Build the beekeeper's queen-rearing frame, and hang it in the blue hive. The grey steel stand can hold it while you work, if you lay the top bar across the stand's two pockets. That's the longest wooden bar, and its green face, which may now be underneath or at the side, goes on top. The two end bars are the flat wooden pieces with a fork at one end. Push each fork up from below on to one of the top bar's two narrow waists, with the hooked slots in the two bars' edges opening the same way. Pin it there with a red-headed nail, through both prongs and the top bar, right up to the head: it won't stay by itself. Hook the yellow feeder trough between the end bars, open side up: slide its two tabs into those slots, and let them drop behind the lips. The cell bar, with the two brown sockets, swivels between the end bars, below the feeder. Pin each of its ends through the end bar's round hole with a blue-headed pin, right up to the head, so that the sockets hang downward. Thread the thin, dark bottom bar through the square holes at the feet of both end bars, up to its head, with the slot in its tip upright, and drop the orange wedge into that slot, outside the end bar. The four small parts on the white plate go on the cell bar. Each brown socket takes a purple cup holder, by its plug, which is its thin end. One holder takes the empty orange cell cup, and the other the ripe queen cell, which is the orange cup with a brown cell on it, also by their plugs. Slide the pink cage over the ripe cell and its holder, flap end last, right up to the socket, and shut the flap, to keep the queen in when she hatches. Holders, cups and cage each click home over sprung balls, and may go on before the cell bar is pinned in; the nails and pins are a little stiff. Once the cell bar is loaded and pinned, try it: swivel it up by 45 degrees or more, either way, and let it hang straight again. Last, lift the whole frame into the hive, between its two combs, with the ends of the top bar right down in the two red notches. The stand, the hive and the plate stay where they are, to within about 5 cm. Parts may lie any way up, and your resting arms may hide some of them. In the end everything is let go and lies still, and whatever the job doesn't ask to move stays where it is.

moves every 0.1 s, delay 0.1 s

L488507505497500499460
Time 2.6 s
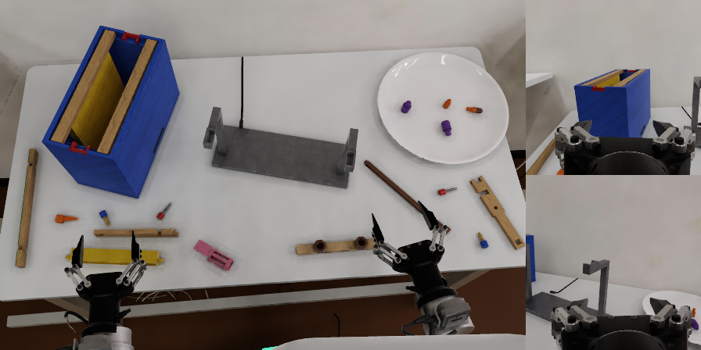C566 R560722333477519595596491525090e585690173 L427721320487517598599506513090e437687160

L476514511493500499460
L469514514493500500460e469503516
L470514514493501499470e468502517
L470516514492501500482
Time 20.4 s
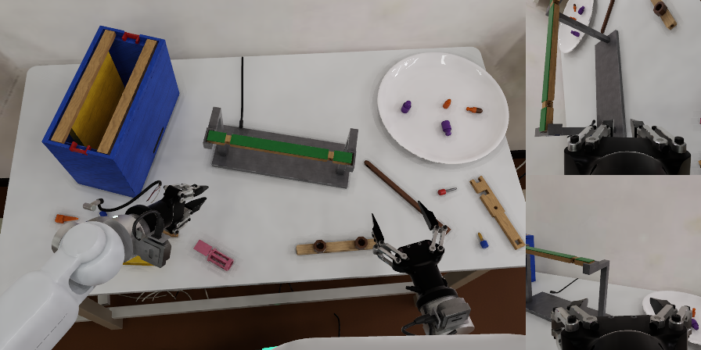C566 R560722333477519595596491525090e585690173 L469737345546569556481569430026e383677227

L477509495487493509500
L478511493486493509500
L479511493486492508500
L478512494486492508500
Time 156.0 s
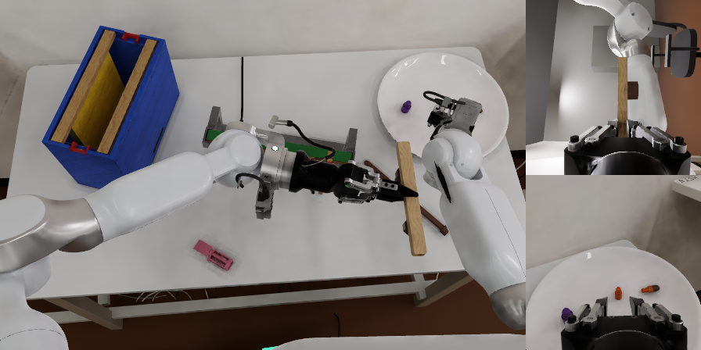C566 R605750404530563572592502460033e599692262 L560684323597500477500600499014e416661292

R505510510499506500500
R505509510499506500500
R504508508499505500500
R502506507499504500500
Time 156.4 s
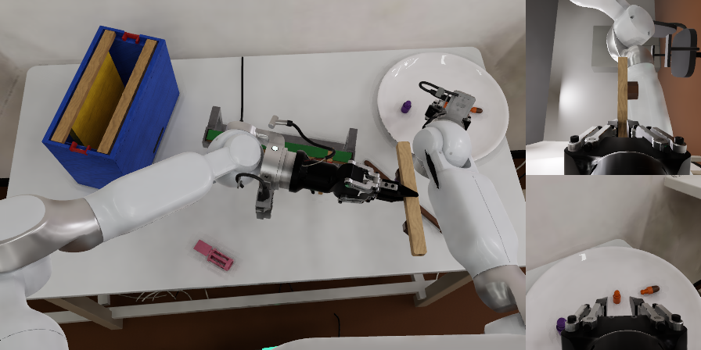C566 R607753408536563569588501453033e593691268 L560684323597500477500600499014e416661292

R503505505499504500500
R503505505499504500500
R503505505499503500500
R502505505499503500500
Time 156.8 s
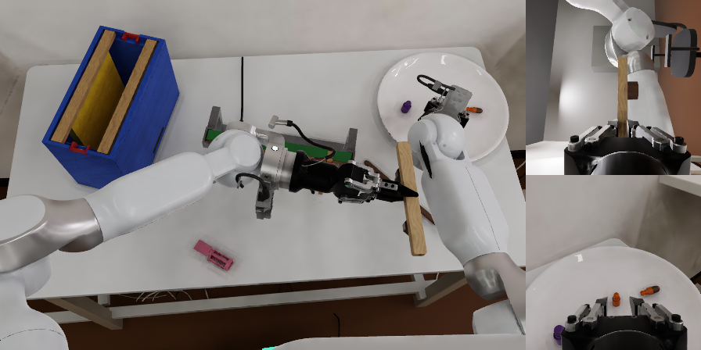C566 R609755410539564566586501449033e590690272 L560684323597500477500600499014e416661292

R502504504
R500502501
hold
hold
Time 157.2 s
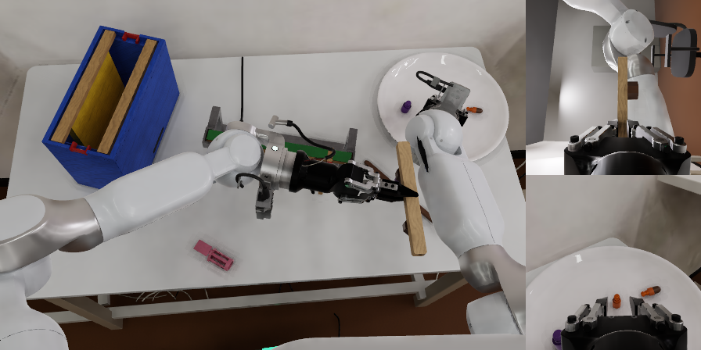C566 R609756411540565565585500447033e588689274 L560684323597500477500600499014e416661292

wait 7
R500502500506495497500
R500504499511490495500
R504511491511489494500
R507509491511489493500
R505508492511488493500
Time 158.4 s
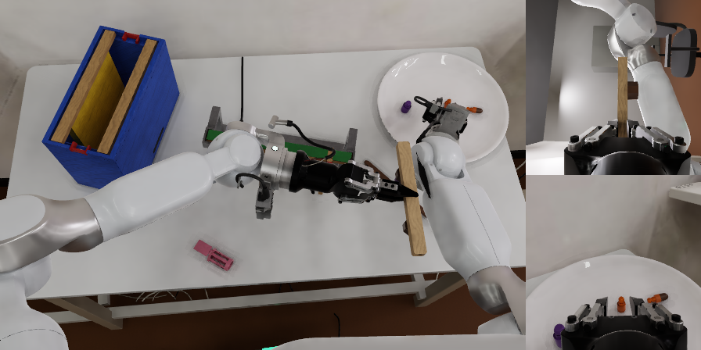C566 R608756412534550579591503458033e593692267 L560684323597500477500600499014e416661292

R504508492511488493500
R506509493505494496500
R505508495
hold
